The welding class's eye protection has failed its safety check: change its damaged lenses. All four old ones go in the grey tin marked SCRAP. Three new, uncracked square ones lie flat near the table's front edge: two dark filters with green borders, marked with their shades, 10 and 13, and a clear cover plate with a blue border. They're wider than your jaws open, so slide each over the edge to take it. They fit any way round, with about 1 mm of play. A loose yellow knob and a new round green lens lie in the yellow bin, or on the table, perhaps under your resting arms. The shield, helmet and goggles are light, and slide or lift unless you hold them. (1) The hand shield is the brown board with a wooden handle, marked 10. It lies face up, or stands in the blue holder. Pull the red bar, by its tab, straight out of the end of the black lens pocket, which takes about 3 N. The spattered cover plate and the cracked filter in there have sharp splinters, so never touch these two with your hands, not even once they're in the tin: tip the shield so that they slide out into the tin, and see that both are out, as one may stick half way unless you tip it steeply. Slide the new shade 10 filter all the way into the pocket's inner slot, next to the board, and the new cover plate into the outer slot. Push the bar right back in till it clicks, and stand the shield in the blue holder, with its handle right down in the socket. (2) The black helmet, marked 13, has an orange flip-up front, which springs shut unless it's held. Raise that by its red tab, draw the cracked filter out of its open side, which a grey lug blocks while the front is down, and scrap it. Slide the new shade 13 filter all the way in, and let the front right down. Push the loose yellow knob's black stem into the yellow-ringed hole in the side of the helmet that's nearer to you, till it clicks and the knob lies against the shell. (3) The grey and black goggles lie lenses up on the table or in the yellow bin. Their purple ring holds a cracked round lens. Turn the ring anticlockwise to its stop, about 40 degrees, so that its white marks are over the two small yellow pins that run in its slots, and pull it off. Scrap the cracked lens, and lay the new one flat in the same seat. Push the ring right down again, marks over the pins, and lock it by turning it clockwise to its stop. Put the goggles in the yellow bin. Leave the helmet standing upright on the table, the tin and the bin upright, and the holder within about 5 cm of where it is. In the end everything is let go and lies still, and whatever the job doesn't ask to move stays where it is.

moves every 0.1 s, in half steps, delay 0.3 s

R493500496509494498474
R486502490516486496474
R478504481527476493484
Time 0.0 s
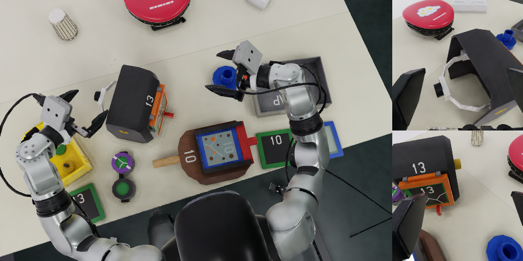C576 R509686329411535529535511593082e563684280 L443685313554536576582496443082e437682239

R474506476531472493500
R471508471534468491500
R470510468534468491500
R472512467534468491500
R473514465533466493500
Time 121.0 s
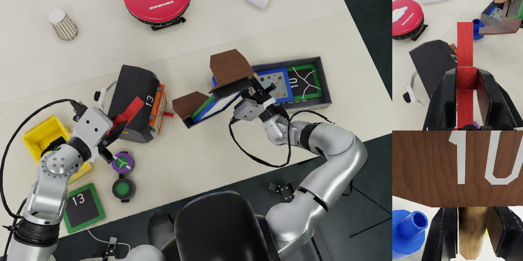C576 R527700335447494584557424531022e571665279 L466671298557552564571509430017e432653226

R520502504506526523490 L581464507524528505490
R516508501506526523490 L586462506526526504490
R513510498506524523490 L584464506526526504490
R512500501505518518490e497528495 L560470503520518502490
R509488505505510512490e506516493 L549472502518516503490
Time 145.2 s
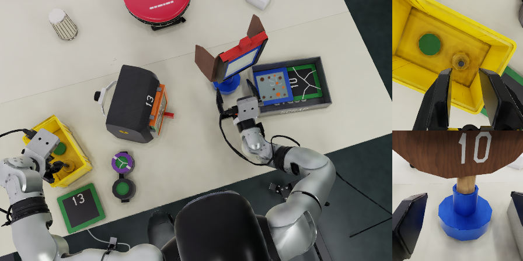C576 R525722336475505597597502525081e566691273 L414718283519594528588497452027e432666233

L499550498
L499538498
L499532498
L501530496
L502530494
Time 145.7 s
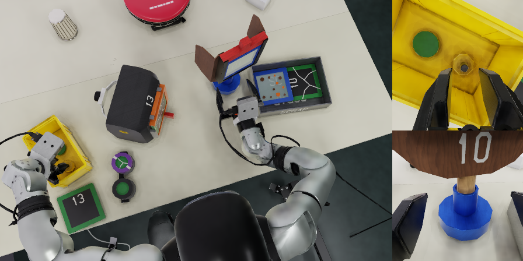C576 R525722336475505597597502525081e566691273 L413726283519594529588497452027e432670235

L502526494
L501520496
L502520494
L500522494
L500524494
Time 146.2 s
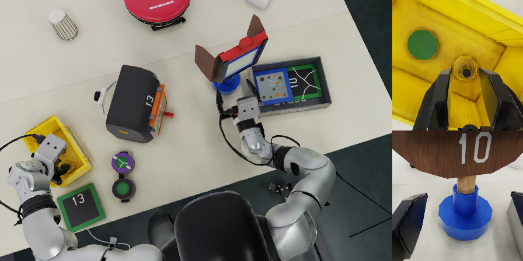C576 R525722336475505597597502525081e566691273 L413731283519594529588497452027e433672236

L500520494
L500514494
L502510492
L502508494
L502506494
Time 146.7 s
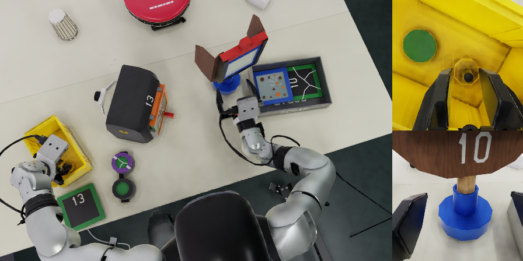C576 R525722336475505597597502525081e566691273 L413734283519594530588497452027e434674237

L500506494
L504506495
L503504497
L503504497
L501502498
L501502498
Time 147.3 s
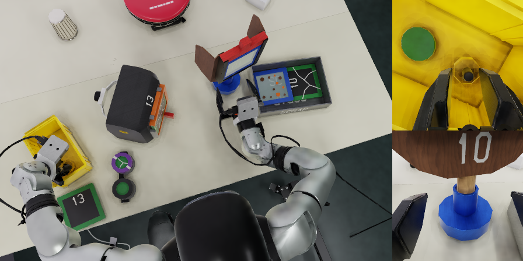C576 R525722336475505597597502525081e566691273 L413734283519594529588497452027e434674237

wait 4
L500500500500500500474
L500500500500500500474
L498500499500500500487
L500500500500500500492
L500500500500500500492
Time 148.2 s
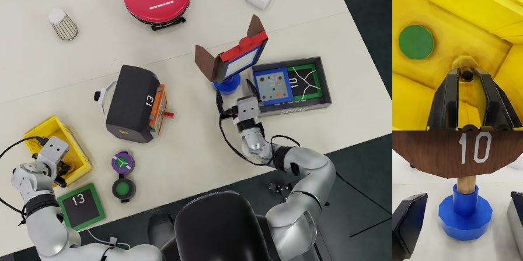C576 R525722336475505597597502525081e566691273 L413735282519594528588497452012e434675237

L502500501500500500492
hold
hold
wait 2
R505500485 L498484499
R507498469 L500470500
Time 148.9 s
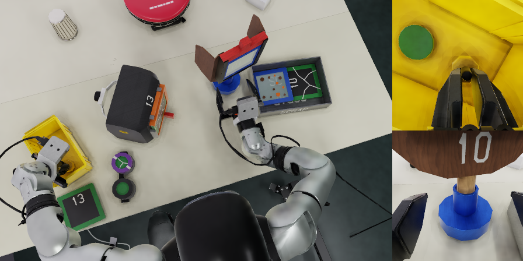C576 R525722336475505597597502525081e567691273 L413735282518594528588497452009e434674236

R495494459497490497460 L500452500
R479490456493482494460 L505442506
R468492459486474485460 L505438506
R457492460483468480479 L507438506
R466496461480464477491 L507436506
R475506459476464476500 L507436506502502499492
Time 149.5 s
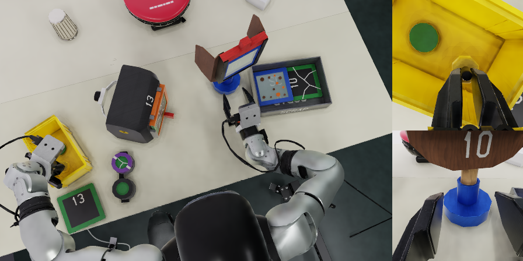C576 R525721329470508595595500530044e570688272 L412727281518595527588497453009e432670234

R489512459475468478500 L531442509501508498492
R495514461475468478500 L555450512499516498492
R498512470481478486500 L551466511499514498492
R503512476485480487500 L558476507499514498492
R505512476484480489500 L568482503499516496492
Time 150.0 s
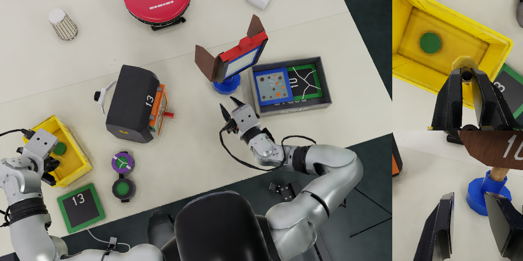C576 R520719322450527582583490554029e576677273 L415715282519594527587497450010e432664232

R513508477483480487500 L584478504499520496492
R507508483488486492500 L561482505501514496492
R508508481488486490500 L562486504502512499492
R510508480486484490500 L568492501505514497492
R517508478484482485500 L586492498503518497492
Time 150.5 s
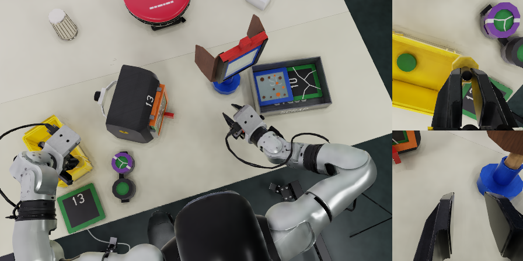C576 R522721317441541570573488568029e579670271 L429711282525595521580492440010e431661231

R509508482486486490500 L561494499503512497492
R509508482486486490500 L561498499502512499492
R511508478486484490500 L570500502507514498492
R517506476486482485500 L588504499505518497492
R512506481488488490500 L563500500505512497492
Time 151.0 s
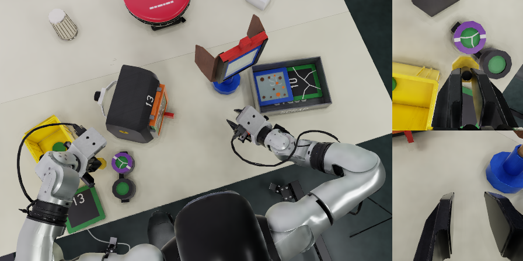C576 R524722312437552557562489578029e580665269 L443710281528594519574492433010e431660230

R510506480487488488500 L563502500505514497492
R511506476485484487500 L568504501505514497492
R515506471484482483500 L588510499505520497492e510540543
R511506478489488488500 L558506500504512499492
R509504476489486488500 L556504502504512499492
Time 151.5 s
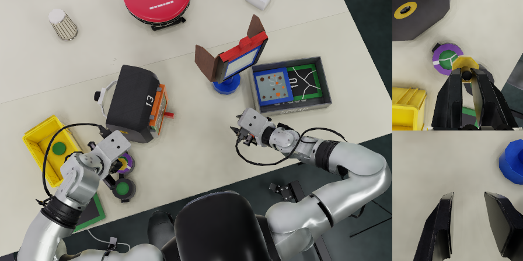C576 R526723308436562546552491585029e581662268 L456711280531593518567492426010e432663233

R510504474489484488500 L563504506504512501492
R513504469486480483500 L585510502504518499492
R507504477491486489500 L553504503504512501492e522520540
R507502475489486488500 L551504505504510501492e522508538
R508502471487484486500 L561510505504512501492
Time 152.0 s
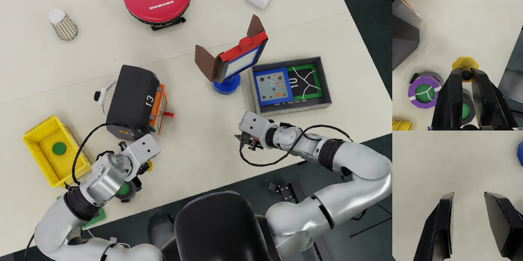C576 R529724302438572532541494591029e581659267 L472714279535593515558492419010e435671242

R512500466486482483500 L585518502501516498492
R509502476491488489500 L557512498498510499492
R505500489495494494500 L553516505497506503492
L559524513e543496544
L575532516499504504492e554494551
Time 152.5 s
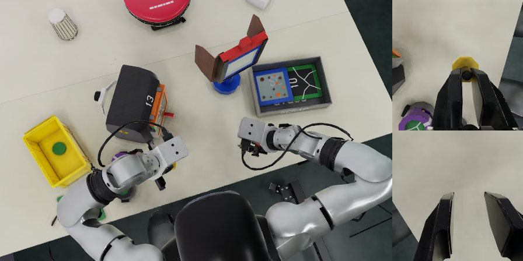C576 R530724296442580518529499596029e581657266 L486717280535592515549495413010e442675253

L555542520498496506492
L538546520498494506492
L522540523501492504492
L514528523505494504492e517494513
L511524514e510490509
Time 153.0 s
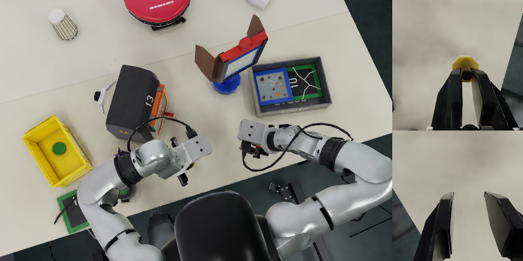C576 R531724295443581516527500596029e582657266 L498723282532594512548495413010e451676261

L508522507
L510520503
L508516507
L511510505
L511510505
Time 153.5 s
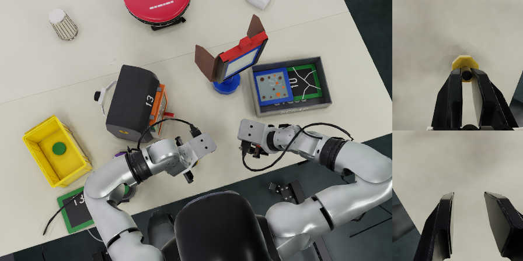C576 R530724295443581516527500596029e581657266 L499730285528595513552497415010e454677263

L511510505
L510512503e505498504
L512506503e505494506
L510502503
L511496505
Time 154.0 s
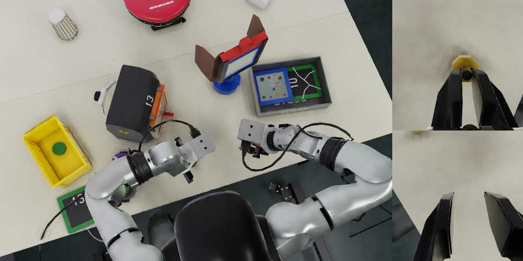C576 R530724295443581516527500596029e581657266 L499734285528595514552497415010e454678262

L511494505501500498520
L509492505502500499520
L512492503502502499515
L508494502
L506496502
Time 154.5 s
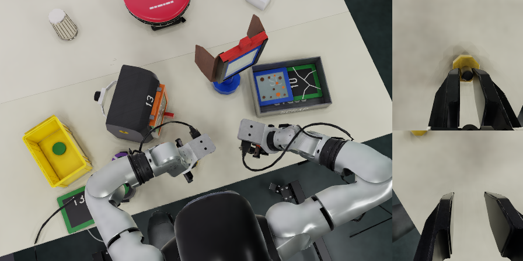C576 R530724295443581516527500596029e581657266 L499735285528595514553497415020e454678263

L504498501
hold
hold
hold
hold
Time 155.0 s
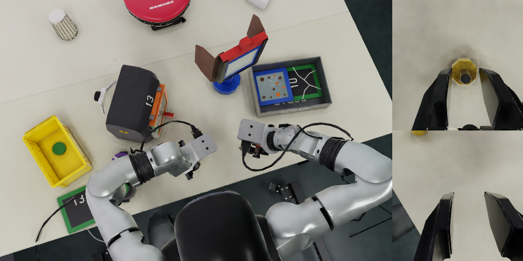C576 R530724295443581516527500596029e581657266 L500735285529595514552497415028e455677263

hold
L500484500
L500470500
L504456499500500494500
L504454499501500490500
L512460503509500478519
L519466508516500467519
L520474510523500459511
L517476511525500457500
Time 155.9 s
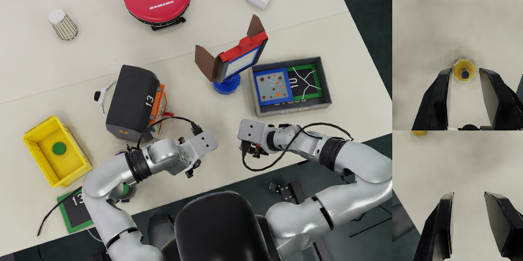C576 R530724295443581516527500596029e581657266 L501727286532593516551497414032e453675262

L515482506525500457500
L516484503525500457500
L511486497527500458500
L507484496527500458500
L500480492529500458500
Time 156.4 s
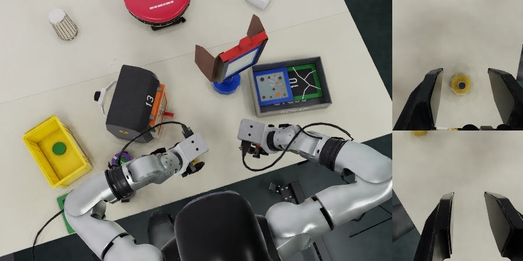C576 R530724295443581516527500596029e581657266 L503723287556578528552494415046e444678253

L495478490531500459500
L486474485531502459500
L479470486531502459500
R481506501501500498500 L466468482531500459500
R464510502499500496500 L459466477529500458500
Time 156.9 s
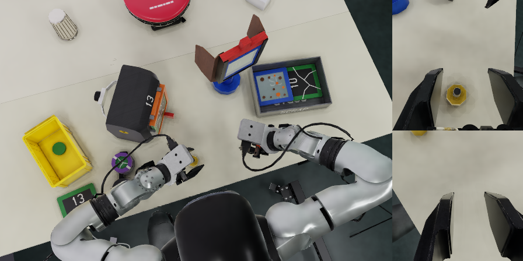C576 R530724295443581516527500596029e581657266 L503721285575551542552493415046e437683237

R438510496 L454466474527500464500
R427506487497504497500 L454468474526500470500
R422502483 L454472472522498473500
R424500474 L470484481513500483500
R426498468500504500500 L484492489507500492500
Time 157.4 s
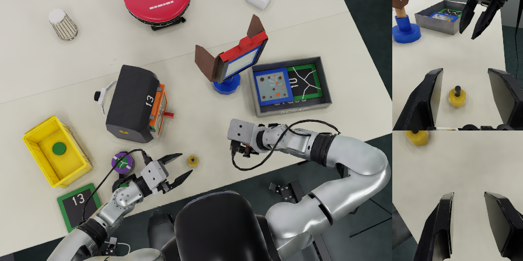C576 R523726295444582516526499596029e578660271 L495715281585519550551494414046e435683224

R428496462499506502500 L493500494
R452496471 L496504493
R459504475 L498506493
R462512480 L498506493
R455516476499502502500 L499504496
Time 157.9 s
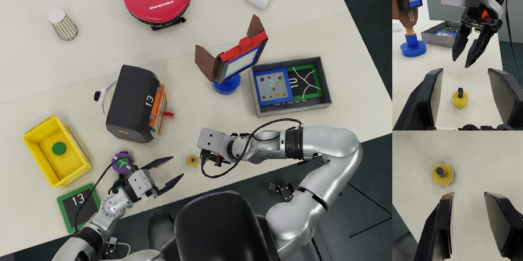C576 R507726290445582517529500596029e569666280 L490712279586506550551498414046e435684221

R471514485 L499504496
R484518489 L499502496
R493520494e494526498
R495522496e499526496
R493516502
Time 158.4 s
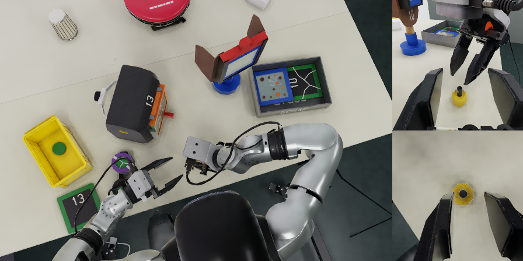C576 R499728285445581518531500595029e563671284 L490712278586506551551497414046e435684220

R493506504506498502500
R496508501
R496512499
R496516499
R495510496
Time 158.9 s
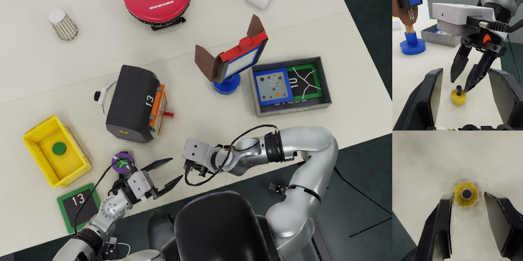C576 R499732285446582518532500595029e562675284 L490713278586506551551497414046e435683220

R495504496
R495500494
R497500495
R495498494
R495498494
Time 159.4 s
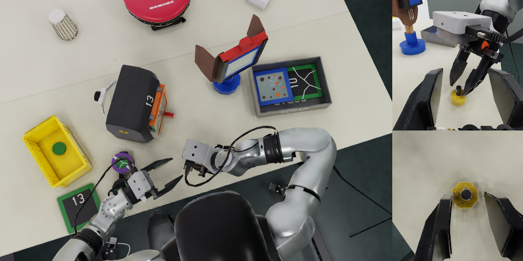C576 R499735285445582519532500595029e562676283 L490712278586506551551497414046e435683220

R497498495
R497498497
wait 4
R498502499
R496504499
R496504501500498500471
R498506501500500500471
R499504502500500500484
R500504500500500500492
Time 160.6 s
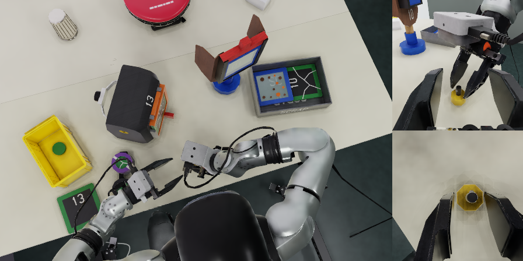C576 R498735284444581518531500595023e561677283 L490712278586506551551497414046e435683220

R502504501498500499492
R502502501498502499492
R504498499
R504494499
R504476499498500501492
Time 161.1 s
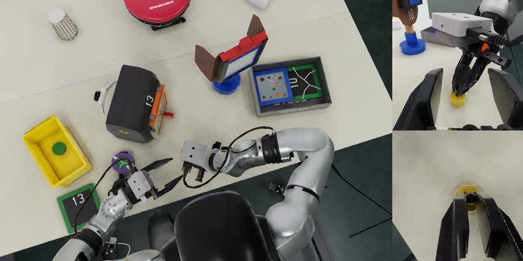C576 R497735285444581518530500595009e561677284 L490712278586506551551497414046e435683220

R501460502496500505492
R501452502489500517492
R499452498479498529492
R499452502477498537492
R496450505477496541492
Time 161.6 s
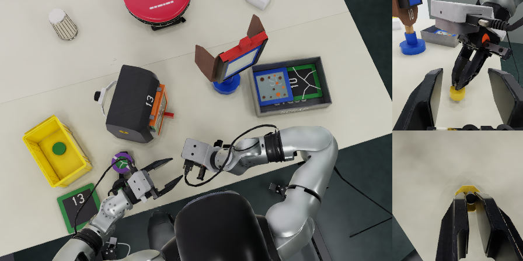C576 R498731285443580517530501595009e563674283 L490712278586506551551497414046e435683220

R500448506477496543492
R503448511479498544492
R507448510479498542492
R507450510481498542492
R514450510481498542492
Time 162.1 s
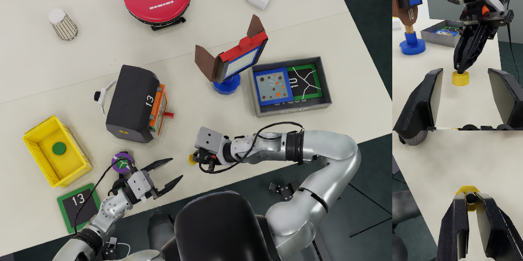C576 R499722285424565502526527593009e572670278 L490712278586506551551497414046e435683220

R516450511481498544492
R512464510489500530492
R505478510495502515492
R502490507
R502496507
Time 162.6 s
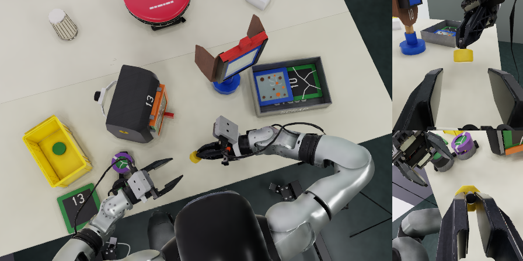C576 R501713286408539492512546588009e577669273 L490712278586506551551497414046e435683220

R502496507
R502496507
R501496504
R501498504
hold
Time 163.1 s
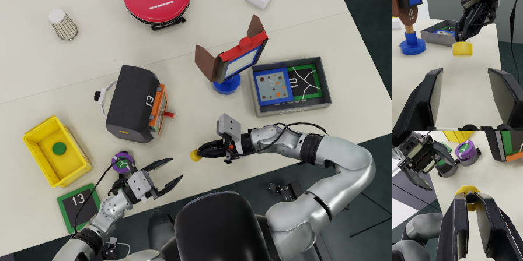C576 R502711286407536492511548587009e578669273 L490712278586506551551497414046e435683220

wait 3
L508502507499500502500
L515502513
L527504521498502506500
L533504524498502506500
L538506526
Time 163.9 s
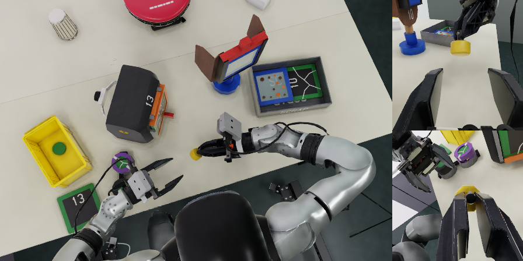C576 R502711287407535493511548587009e578669272 L490712278586506551551497414046e435684220

L537506523
L532506518
L520504510
L516502509
L516500509
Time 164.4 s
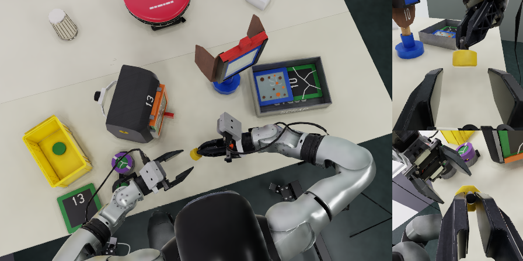C576 R502711287407535493511548587009e578669272 L497713283586508550551496414046e437687225

L519500512
L517500511
L517502511
L516502511
L512502508
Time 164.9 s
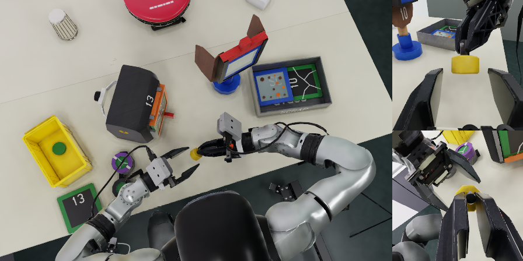C576 R502711287407535493511548587009e578669272 L500714285586509550551496414046e438689227

L507500506
L505500504
L503498503
L503498503
L503498503
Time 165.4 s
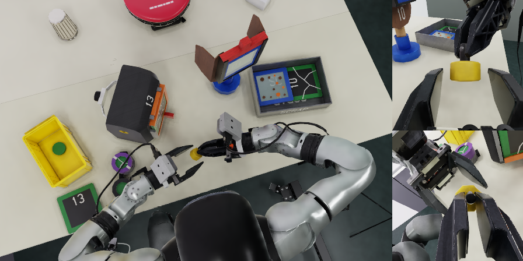C576 R502711287407535493511548587009e578669272 L503714286586509550551496414046e439690229

hold
hold
hold
hold
L500500500500500500460
L500500500500500500460
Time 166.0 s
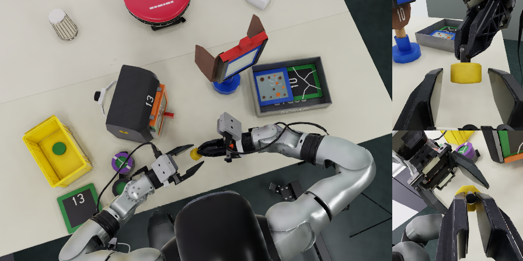C576 R502711287407535493511548587009e578669272 L503714287586509550551497414046e439690229

L500500500500500500468
L500500500500502500474
L500500500500502500474
L500500500500500500474
hold
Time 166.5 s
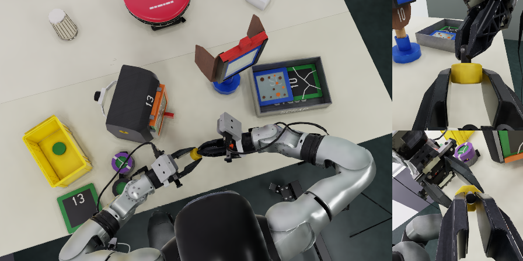C576 R502711287407535493511548587009e578669272 L503714287586509550551497414028e439690229

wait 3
R501500498500498500522
R501500498500498500522
R500500500500500500517
hold
hold
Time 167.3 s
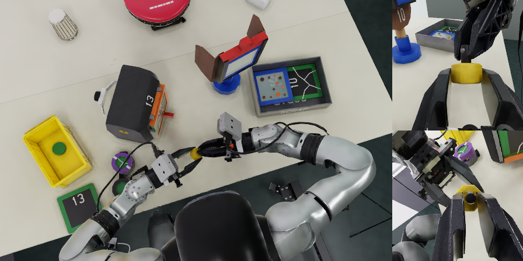C576 R502711287407535492511548587020e578669272 L503714287586509550550497414028e439690229

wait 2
R502500501
R504498501
R517488505
R529478508 L498500499
R522464523502498501500 L480504498493498502490
R507456533506498500500 L461508497489494503490
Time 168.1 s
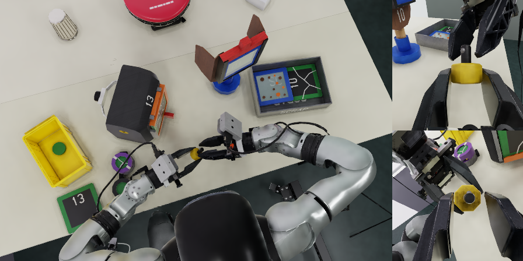C576 R503711287407536493512548587030e578669272 L503714287586509550550497414028e439690229

R479458544511500497470 L440510497480490503490
R461464549514502494470 L430508496479488502490
R447468551515502492483 L424506496478486504490
R444472550514504489500 L424506496476486503490
R442476550514504489500 L425506499476486503490
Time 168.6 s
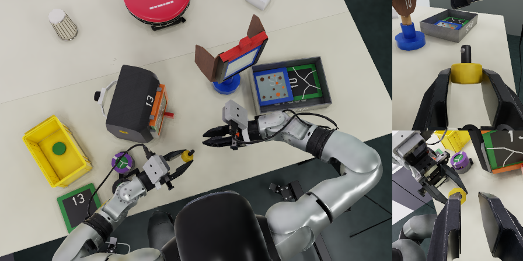C576 R503703293407537494511542590009e577664273 L496716286584516552553492416028e436686227

R438476548515506490500 L423506498476486505490
R460484536510506493500 L446504501484488504490
R459482534510506493500 L445504503484488504490
R448478535513506491500 L441504503482486503490
R430470538518504489500 L424506503477482508490
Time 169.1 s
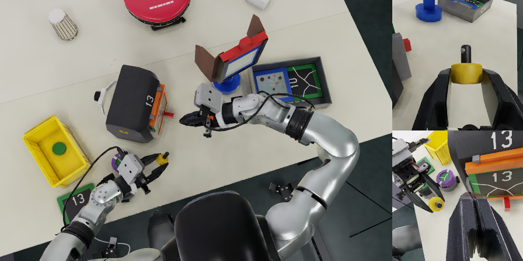C576 R490697303410543499514530594000e568664282 L480718284578529555561481423028e433677222

R457482531511506491500 L448500506486488506490
R456484529511508491500 L450498508488488507490
R447482530514508489500 L446498507486486506490
R428472531519508487500 L431498507481482509490
R456482529511508491500e445494509 L452496507486486506490
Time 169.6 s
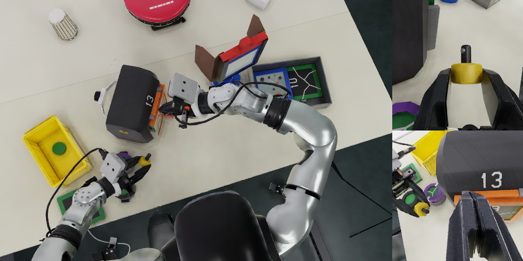C576 R479693309413549506518520596000e556662287 L469720283573540556567473431028e431671221

R456490529514510489500e443496504 L452496507484484506490
R443486529518512489500 L448492508481480509490
R438484526518510489500 L445492509481480509490
R464502523513510491500 L447490509478478512490
R486522521510508493500 L449488510475474514490
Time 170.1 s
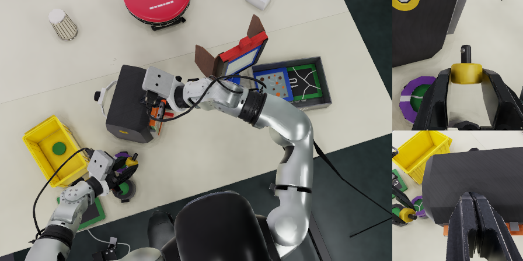C576 R467691313417555513522510597000e544661289 L460720283566550556574468441028e431667221

R492526512507504496500 L456484516474468517490
R494524507 L470484518474466517490
R496516507 L493484523479472515490
R497510503 L504484522485480510490
R499512502 L513486520490486507490
